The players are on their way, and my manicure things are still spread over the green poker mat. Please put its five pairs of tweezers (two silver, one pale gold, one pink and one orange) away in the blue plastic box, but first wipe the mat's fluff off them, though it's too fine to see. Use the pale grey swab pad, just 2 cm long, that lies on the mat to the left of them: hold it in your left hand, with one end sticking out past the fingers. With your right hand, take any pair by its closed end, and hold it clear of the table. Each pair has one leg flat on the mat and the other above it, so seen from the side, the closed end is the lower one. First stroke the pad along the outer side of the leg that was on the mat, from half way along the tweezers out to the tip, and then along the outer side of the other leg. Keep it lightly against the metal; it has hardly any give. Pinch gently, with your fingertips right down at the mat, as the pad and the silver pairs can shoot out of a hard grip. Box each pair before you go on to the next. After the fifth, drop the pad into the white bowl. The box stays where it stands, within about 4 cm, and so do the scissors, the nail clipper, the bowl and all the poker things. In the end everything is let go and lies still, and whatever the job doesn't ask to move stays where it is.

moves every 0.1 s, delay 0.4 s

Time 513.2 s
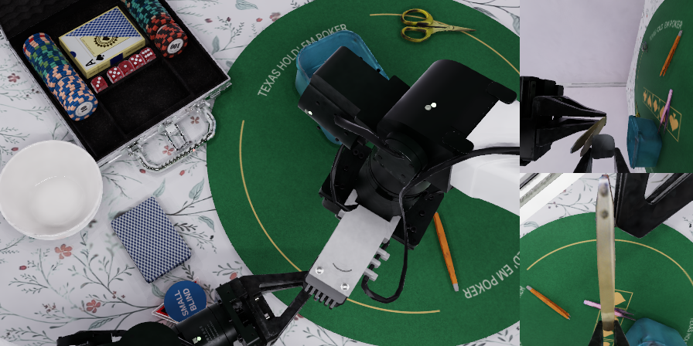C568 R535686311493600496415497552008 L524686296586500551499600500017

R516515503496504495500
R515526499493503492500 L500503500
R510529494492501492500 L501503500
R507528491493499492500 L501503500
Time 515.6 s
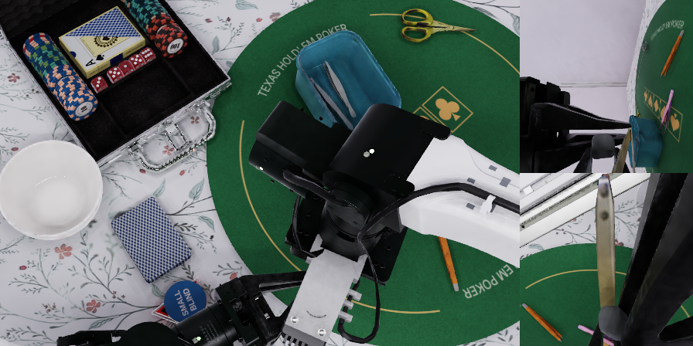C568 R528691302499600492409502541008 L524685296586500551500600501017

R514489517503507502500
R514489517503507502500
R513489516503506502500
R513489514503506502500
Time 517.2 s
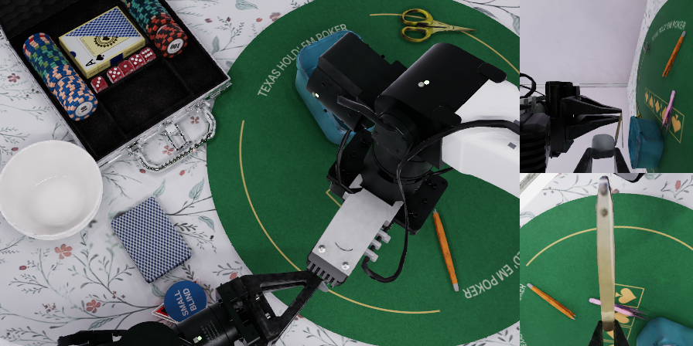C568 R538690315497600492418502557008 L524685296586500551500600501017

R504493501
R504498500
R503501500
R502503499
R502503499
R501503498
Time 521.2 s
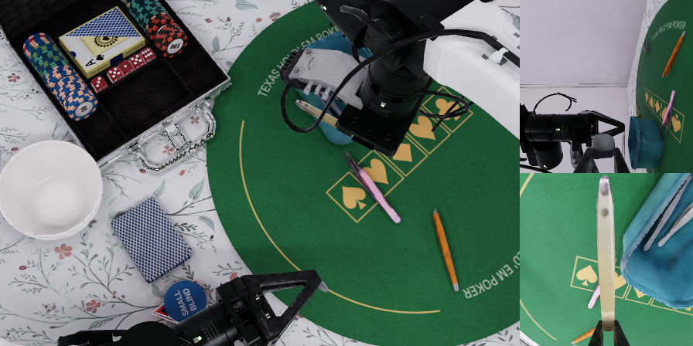C568 R542695340499600497552503586008 L524685296586500551500600501017

R499505524503530499500
R500505524503530499500
R500505523503530499500
R500510521502527498500
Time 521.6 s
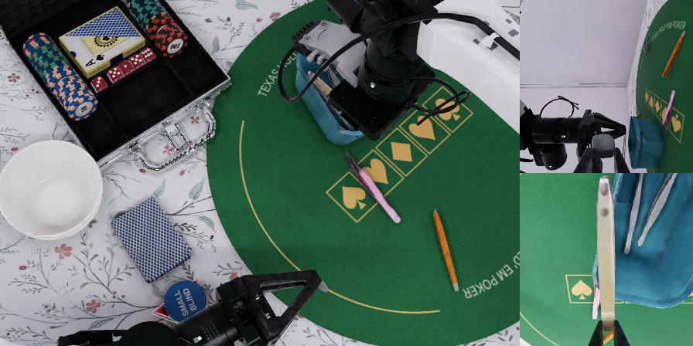C568 R542696345500600498573501568008 L524685296586500551500600501017

R500514519500523497500
R500525515497516495500
R501533511495510493500
R502536507495506493500
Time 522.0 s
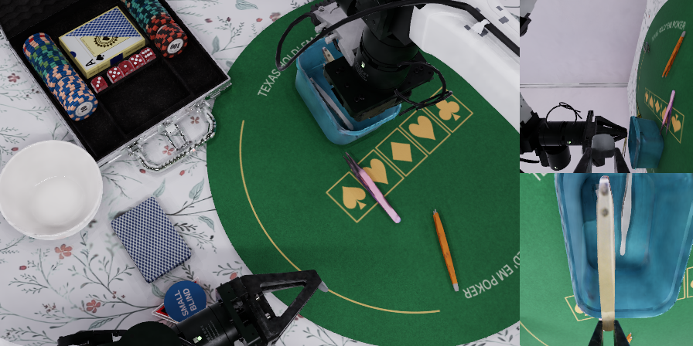C568 R541697350500600500589500545008 L524685296586500551500600501017

R502534504495503493500
R501523505498502495500
R499514507
R499506507
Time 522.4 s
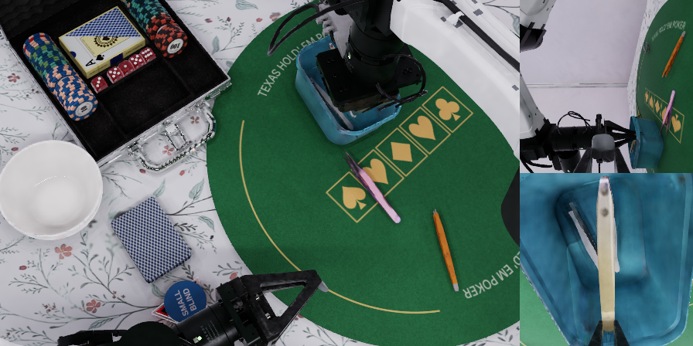C568 R541705353504600495595498531008 L524685296586500551500600501017

R499503506
R499503506
R498503506
R498503506502499499514
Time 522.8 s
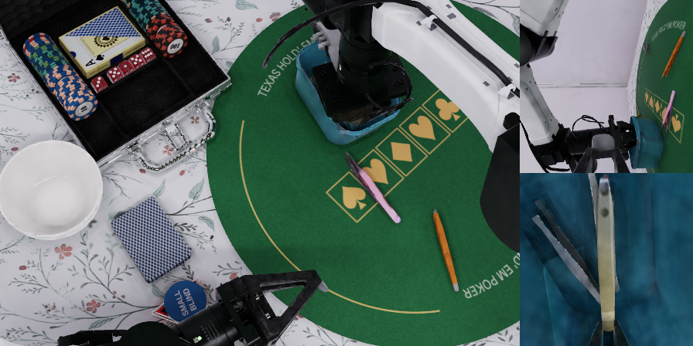C568 R542712353509599490596495528008 L524685296586500551500600501017

R498503506502499499507
R499503505
R499503504
R500502502
R499501502
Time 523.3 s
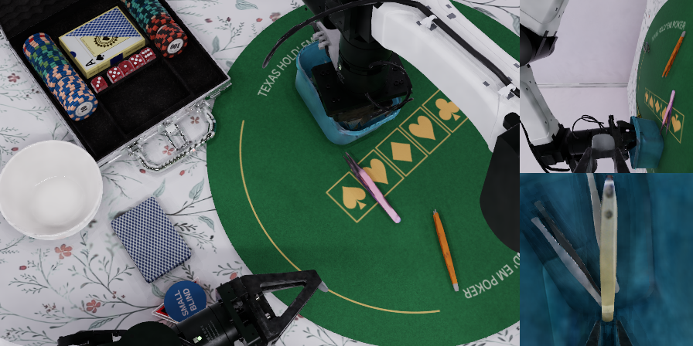C568 R542712353509599490596494528015 L524685296586500551500600501017

hold
R499493502502500502500
R499487502503500503500
R498470502506500505500
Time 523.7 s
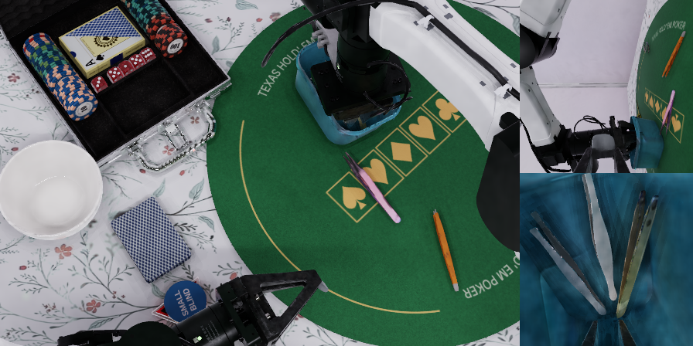C568 R542713354510599491596493528016 L524685296586500551500600501017

R498453501509499507500
R503445490510500508500
R509442480511500509500
R515456468508501508505
R516472465506501507505
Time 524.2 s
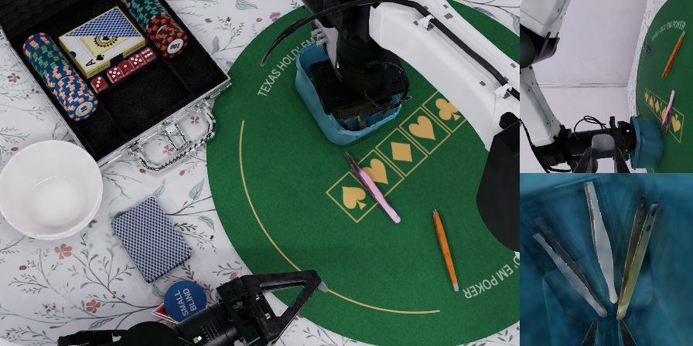C568 R542712355509599493596493528016 L524685296586500551500600501017

R516487463504502505500
R509494476503502505500
R508498475503502505500
R509498474503502505500
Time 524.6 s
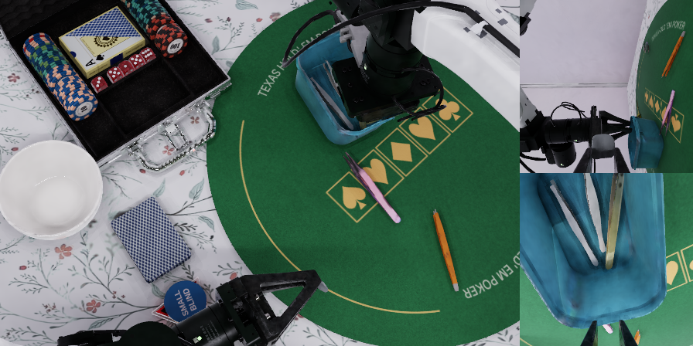C568 R546699347505600499596496528018 L524685296586500551500600501017

R512500468502502505500
R513501466502503505500
R512504467503503506500
R509505472502503505500
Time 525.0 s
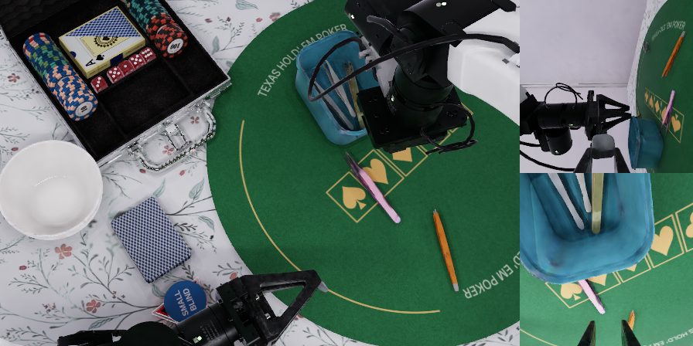C568 R551699340505600500596496527020 L524685296586500551500600501017

R509508470502503505500
R509510469502503505500
R508509471502502505500
R508509468501502505500
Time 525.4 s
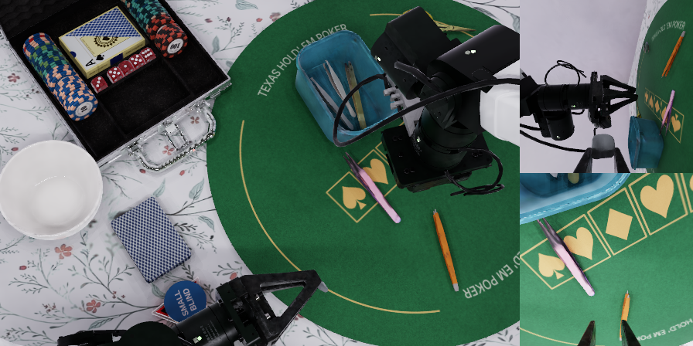C568 R558702328505600499597496525020 L524685296586500551500600501017

R506509470502502505500
R506510470501502505500
R506509471501501505500
R504507476501501505500
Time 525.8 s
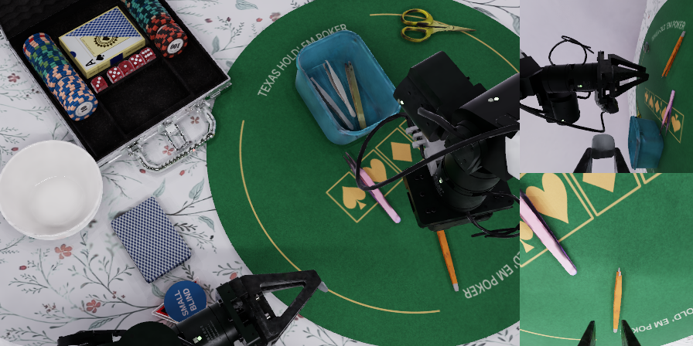C568 R564706319505600499597496522020 L524685296586500551500600501017

R503507479501501504500
R501506481501501504500
R500505483501501504500
R500504484500500504500
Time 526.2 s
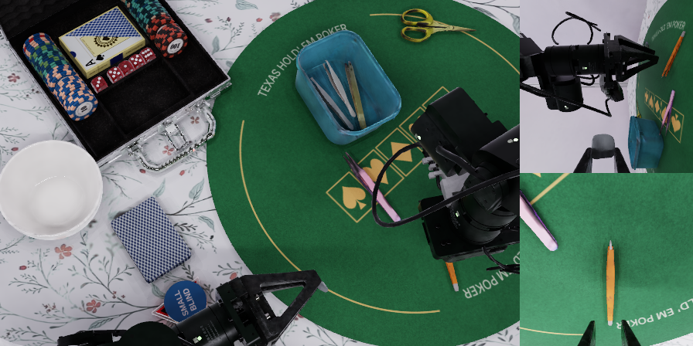C568 R568709311504600499598497520020 L524685296586500551500600501017

R500503486500500504500
R499503486500500503500
R500504485499500503500
R500504485499500503500
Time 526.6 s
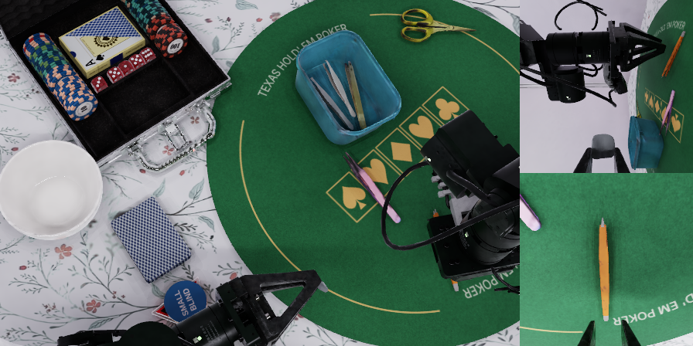C568 R570711307503600500598497519020 L524685296586500551500600501017

R500503487499500503500
R498502489500500503500
R497501491500500503500
R497501492500500503500
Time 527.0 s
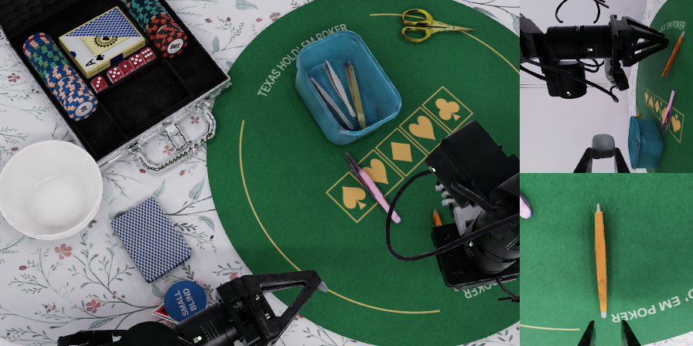C568 R571712305503600500598497519020 L524685296586500551500600501017

R498501492499500503500
R498501492499500503500
R498501493
R498500495
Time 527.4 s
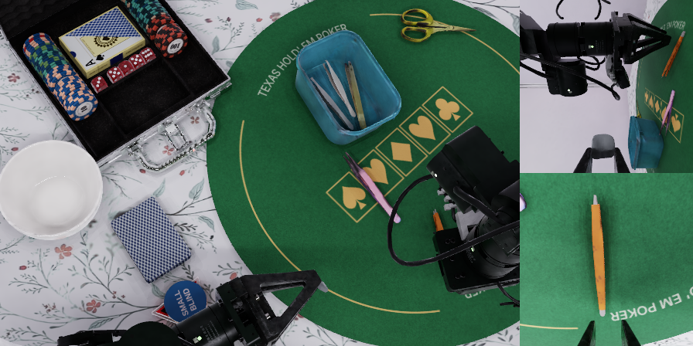C568 R571712304503600500598497518020 L524685296586500551500600501017

R498500497
hold
hold
hold
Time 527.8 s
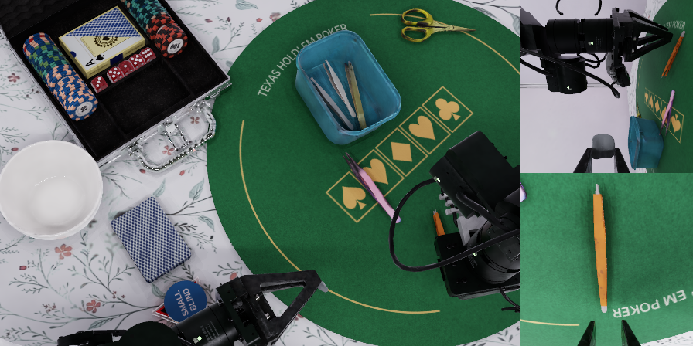C568 R571712302501600500598499518020 L524685296586500551500600501017

hold
R500505500
R500511500
R500513500
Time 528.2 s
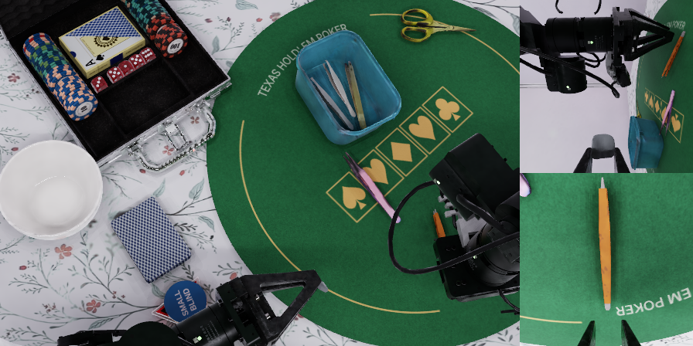C568 R571712302500600499598500518020 L524685296586500551500600501017

R500514501
R499513502
R500512501
R500511501
R501509500
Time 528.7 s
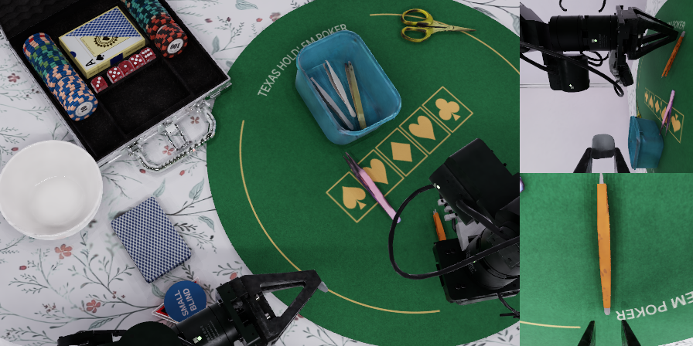C568 R571714301499600500598501518020 L524685296586500551500600501017

R501509500
R501508499
R501508499
R501507499
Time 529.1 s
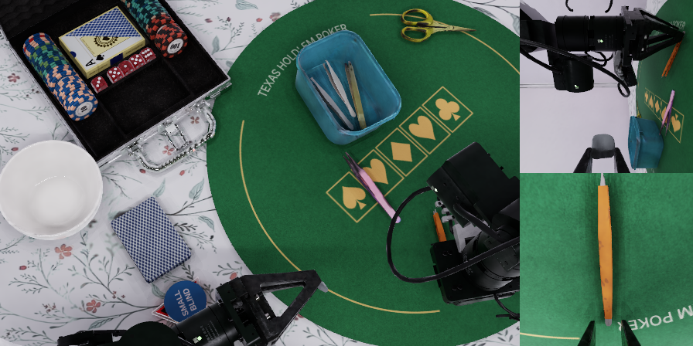C568 R571716302499600501598501518020 L524685296586500551500600501017

R501506499
R501506499
R502506498499499498495
R501504499499499499495
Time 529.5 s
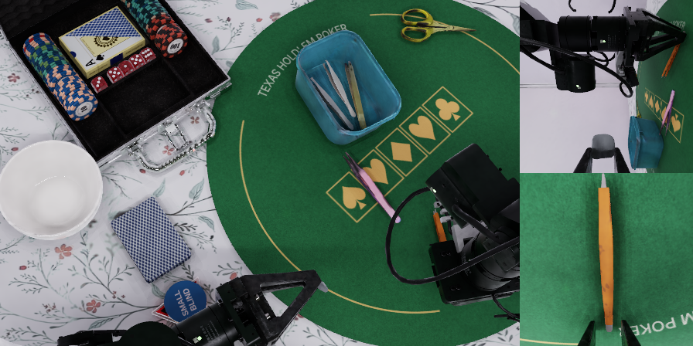C568 R570717302499600501598501518020 L524685296586500551500600501017

R501504499499499499495
R500504498499499500495
R500504498499499500495
R500504498499499500495
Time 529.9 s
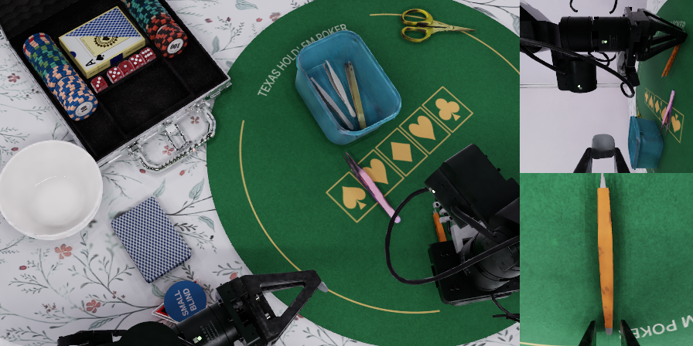C568 R571718302499600501598501518018 L524685296586500551500600501017

R500504498498499500495
R500504498498499500495
R500504498499499500495
R501504498499499499495
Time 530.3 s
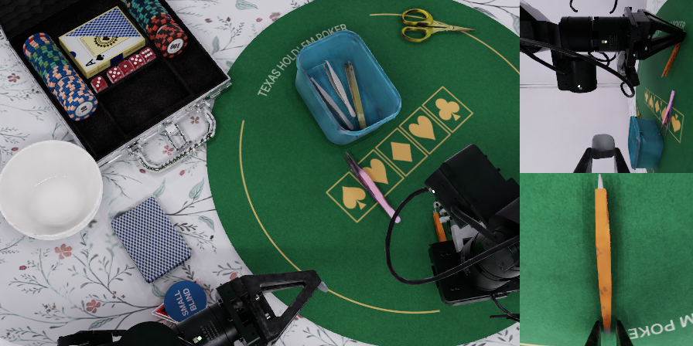C568 R571718302500600501598500518011 L524685296586500551500600501017

R501504498499500499495
R501504498
R501504498499500499508
R500504498
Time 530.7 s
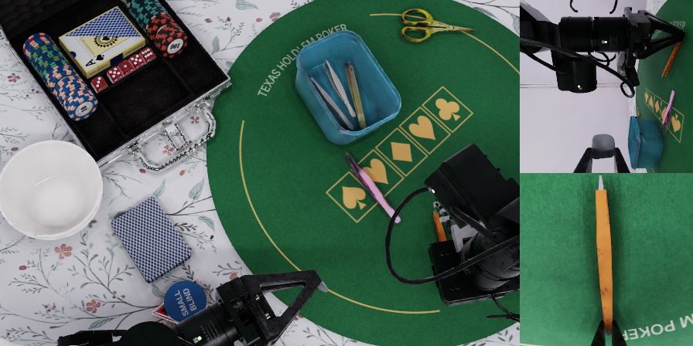C568 R571718302500600501598500518005 L524685296586500551500600501017

R500502498
R500501498
R500499498
R500496498
R499490498498498500500
R499484499498496500500
R495480503499489501500
R492476506500482501500
R488474511502476502500
R487474512502472502500
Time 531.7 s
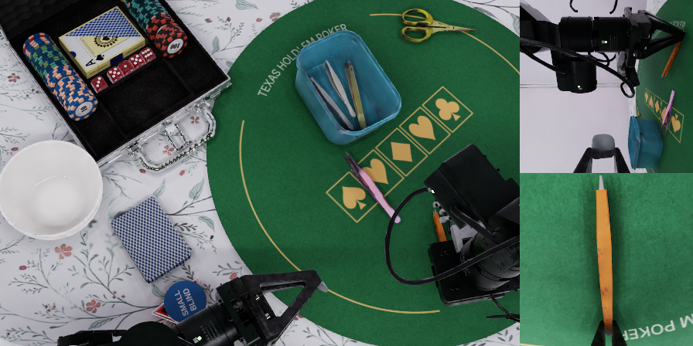C568 R571718302500600501598500518005 L524685296586500551500600501017

R488475512502471502500
R489476512502470501500
R489477511501469501500
R488478510501468501500
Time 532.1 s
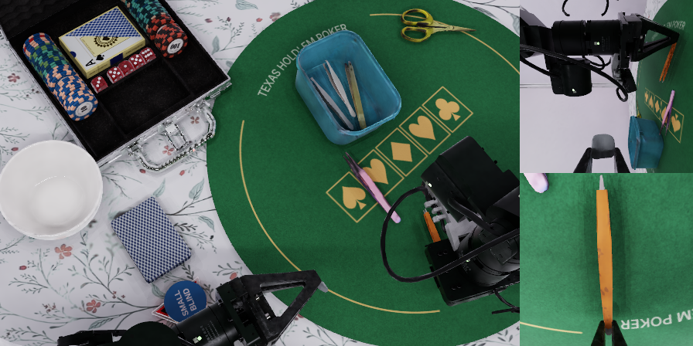C568 R569714303499600499595501532005 L524685296586500551500600501017

R488477510501468501500
R488477510502468502500
R488476510502468502500
R488476511502468502500
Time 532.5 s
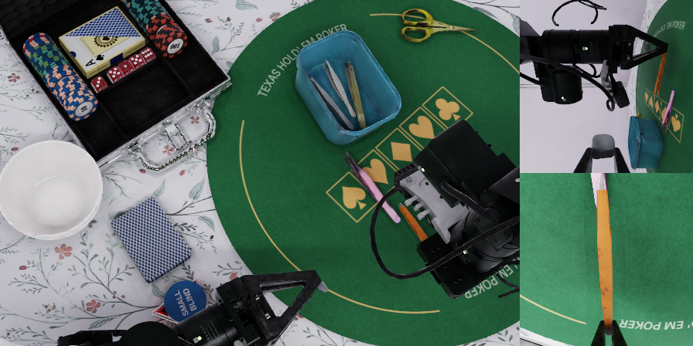C568 R566710306498600500583502556005 L524685296586500551500600501017

R488476511502468501500
R488476510502469502500
R489476509502469502500
R489476509502469502500
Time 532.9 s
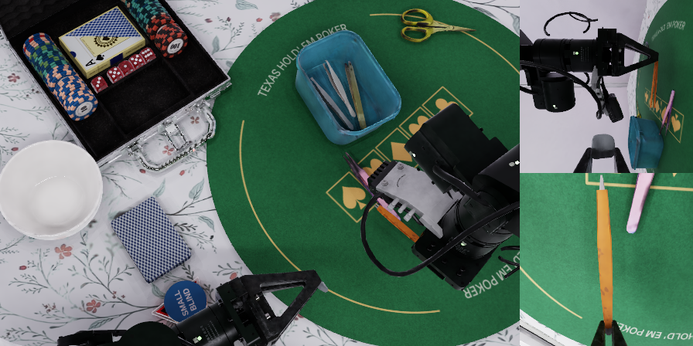C568 R563707308497600500567502574005 L524685296586500551500600501017

R488476509502468502500
R488476509503468502500
R488476509503468502500
R488476508503468502500
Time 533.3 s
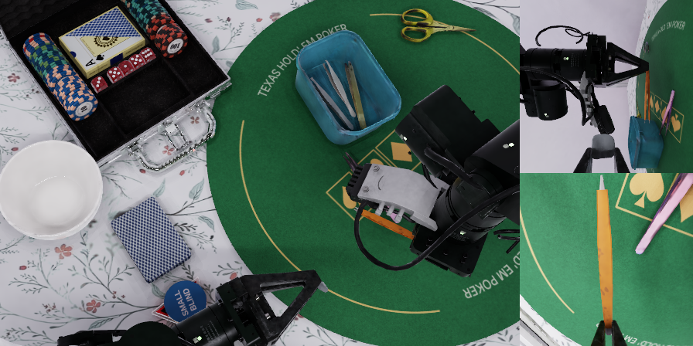C568 R559703311496600500541502591005 L524685296586500551500600501017

R488476509502468502500
R488476508502468502500
R488475508502468502500
R488475507503468502500
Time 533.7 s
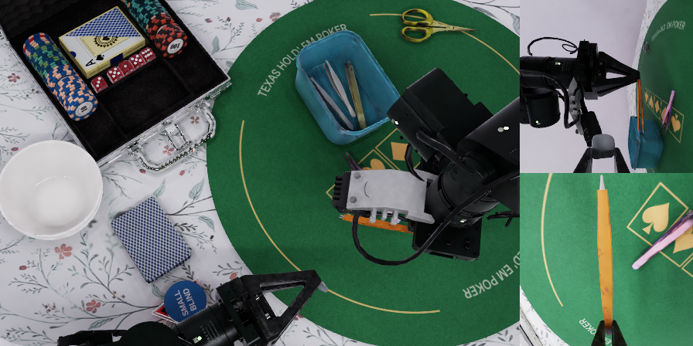C568 R555699314495600501514500599005 L524685296586500551500600501017

R489475507503468502500
R489475506503468502500
R489476506502468502500
R489475506503468502500
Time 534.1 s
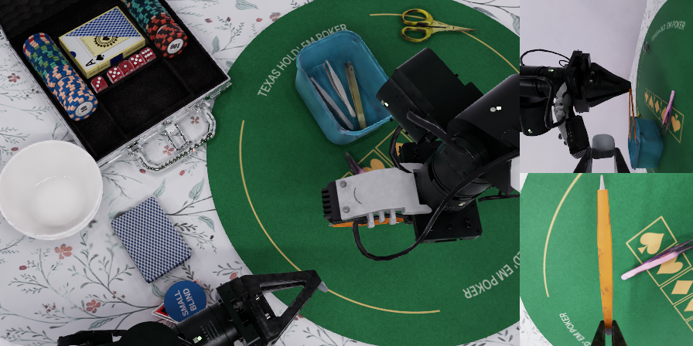C568 R552695317494600501486498599005 L524685296586500551500600501017

R489475506503468502500
R489475506503469501500
R489475506503469501500
R490476505502469501500
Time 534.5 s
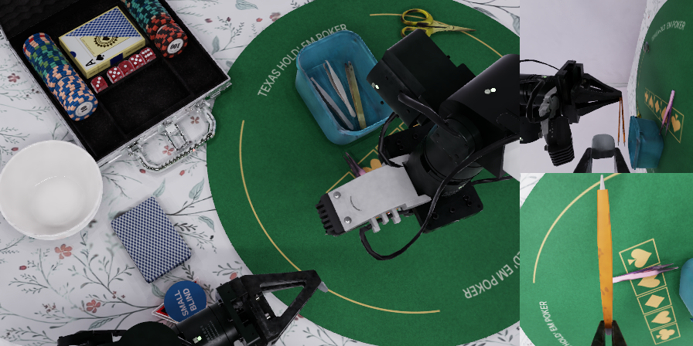C568 R548691320493600501459496591005 L524685296586500551500600501017

R490478499502472501500
R490479494502475501500
R490482488501482502500
R491484486500488502500
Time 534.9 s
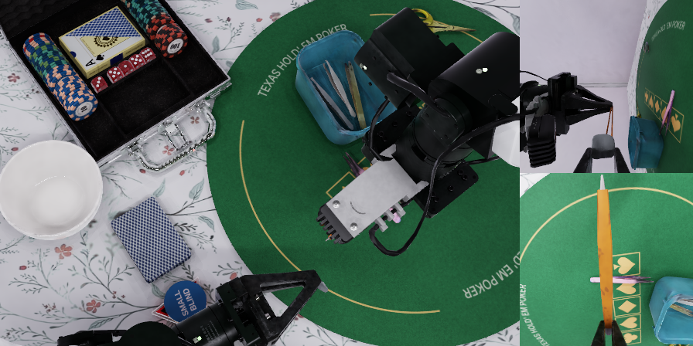C568 R544687322492600502438493578005 L524685296586500551500600501017

R493485487500493502500
R495485488501496502500
R496485488501497502500
R498485491
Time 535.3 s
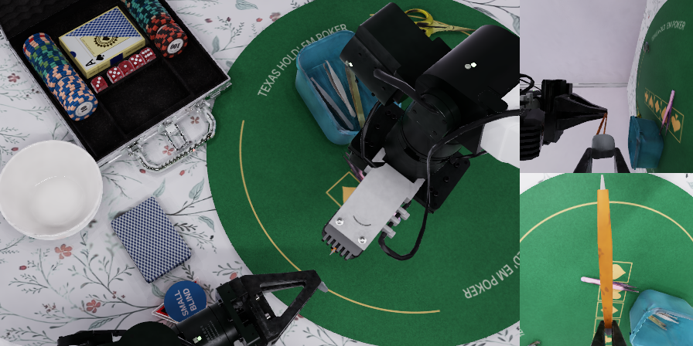C568 R541685321492600501421493560005 L524685296586500551500600501017

R500485491
R500485490
R500485490
R501485491
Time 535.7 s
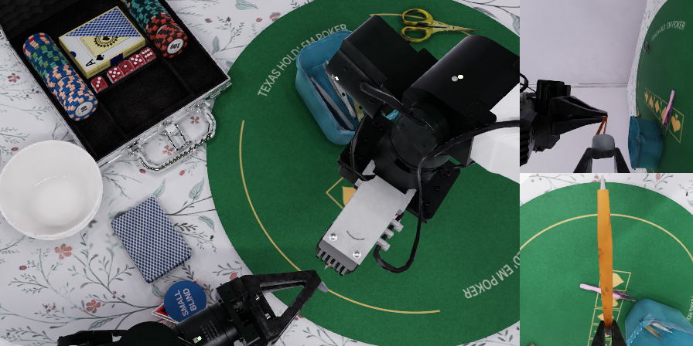C568 R538685318492600500418493556005 L524685296586500551500600501017

R503484493
R505484495
R505484495
R505484495
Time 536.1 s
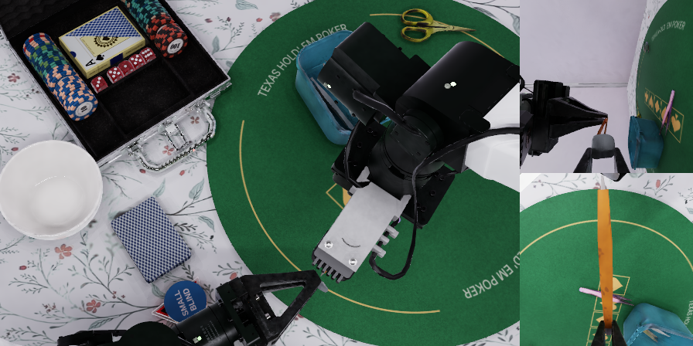C568 R537685317492600500417493555005 L524685296586500551500600501017

R505484495
R504486495
R504491496
R502497498
hold
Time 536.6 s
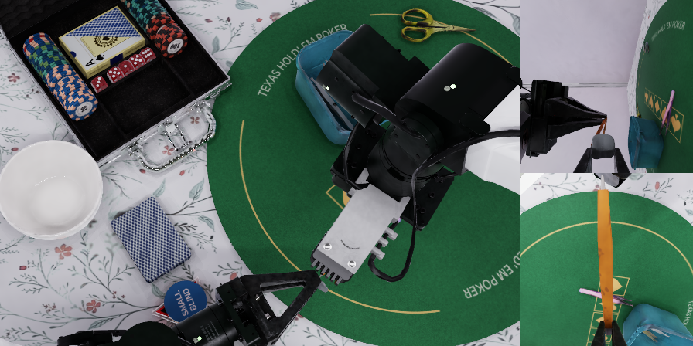C568 R537685316491600500417493555005 L524685296586500551500600501017

R499502501
R499502502
R499502502
R499501502
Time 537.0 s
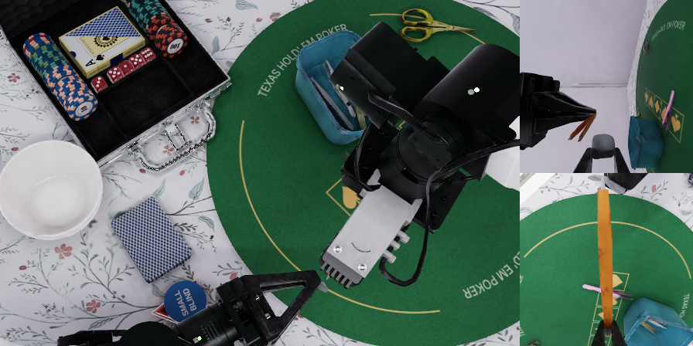C568 R538681315490599502417491556005 L524685296586500551500600501017

R499501502
R499501502
R499501502
R499501502
R499501502
R496501497500498500506
R493501492500496500500
R485500482500492500500
R477501472500488500500
R474502467500486500500
R476502468500486500500
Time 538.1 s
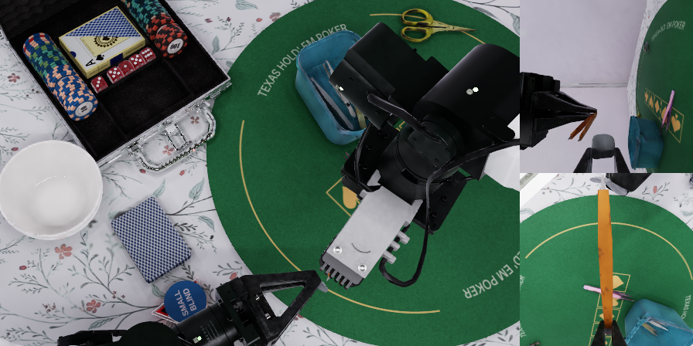C568 R538681315490599501417491556005 L524685296586500551500600501017

R483503476499490499500
R489504483499493499500
R494505490499496499500
R497505494
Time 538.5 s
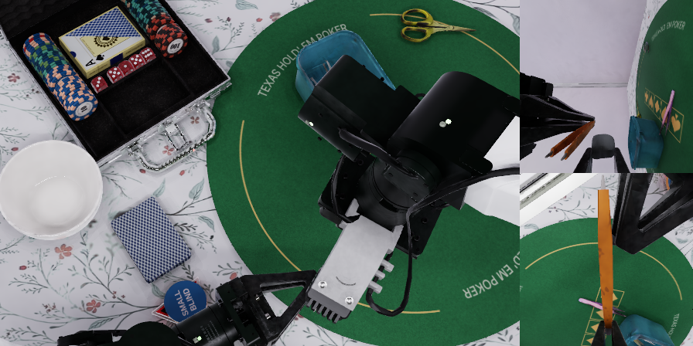C568 R531681307490599500411491546005 L524685296586500551500600501017

R499505497499499499500
R500505499
R502505502499501498500
R503505506499502498500
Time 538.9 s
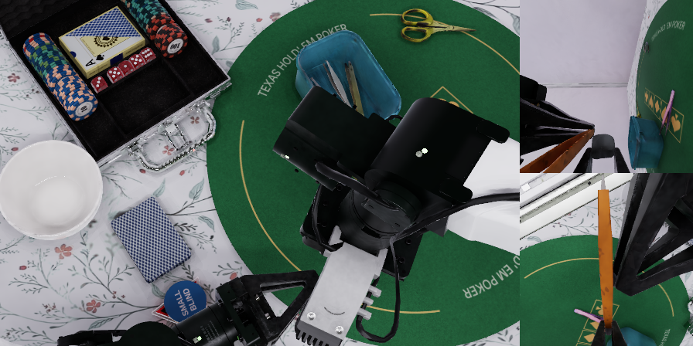C568 R528682302490600498409492540005 L524685296586500551500600501017

R506505510499504499500
R508504513500505499500
R511504517500507499500
R512504518500507498500
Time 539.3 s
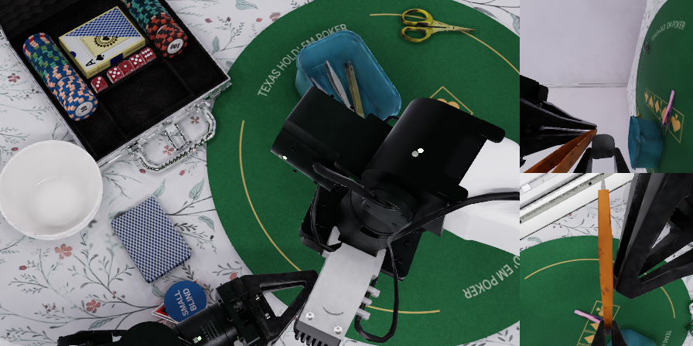C568 R528683302491600498409493540005 L524685296586500551500600501017

R512505518500507498500
R513505517500507498500
R513505517500506498500
R513504517500506498500
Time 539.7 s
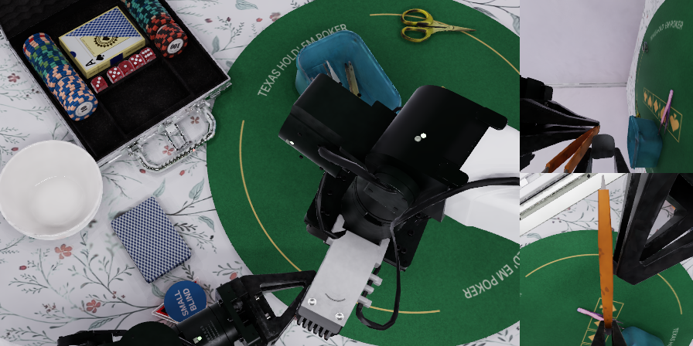C568 R530683305492600497411494544005 L524686296586500551499600500017

R513505516500506498500
R514504516500506498500
R514503515501506498500
R515502515501506498500
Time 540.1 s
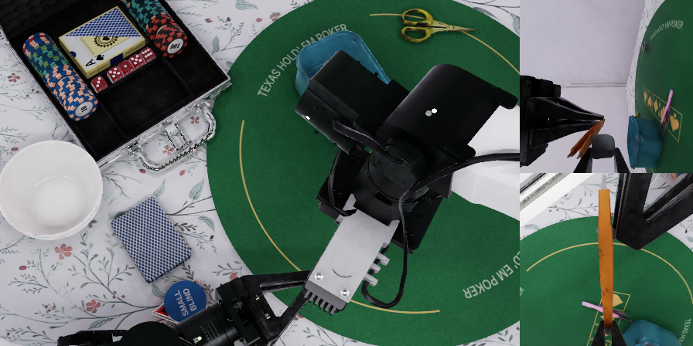C568 R534685310492600496414495550005 L524685297586500551499600501017

R515503512501505498500
R515504509500505498500
R514514505497504495500 L500502500
R513525501494502493500 L500502500
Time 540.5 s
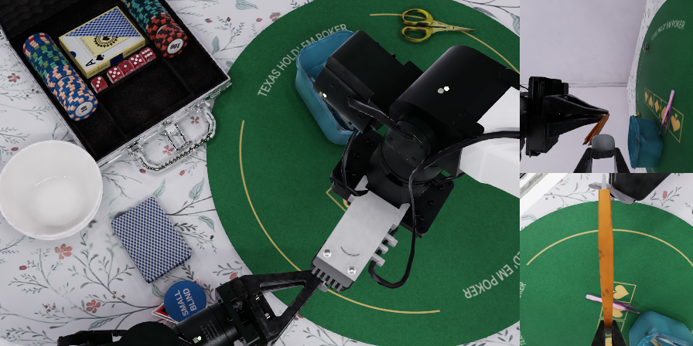C568 R537686314493600496417497555005 L524685297586500551500600501017

R508529496493500492500 L500502500
R504527492493498492500 L500502500
R493514485497494495500 L500502500
R483504479500490498500 L500502500
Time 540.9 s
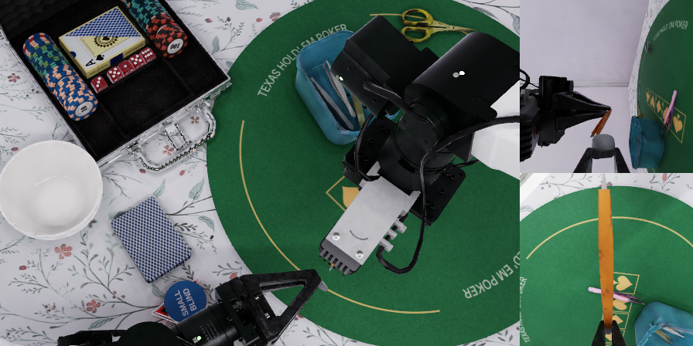C568 R540686317493600495420497560005 L524685297586499551501600501017

R475496471502486500500 L500502500
R471493468503484501500 L500502500
R474491471504486502500 L500502500
R477489474504487502500 L500502500
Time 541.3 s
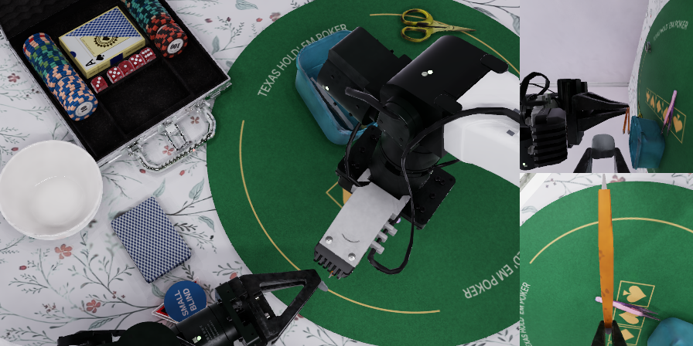C568 R540693316499599489419506559005 L524685297586499551501600501017

R483486482505491503500 L500502500
R488483488505493504500
R493482495506496505500
R496481499506498505500
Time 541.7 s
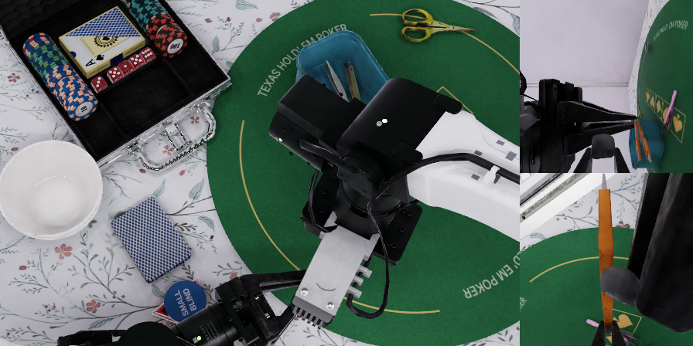C568 R532693306501599489412506547005 L524685297586499551501600501017

R498482502506499505500
R499485503505499504500
R501488506504501503500
R503489510504502502500
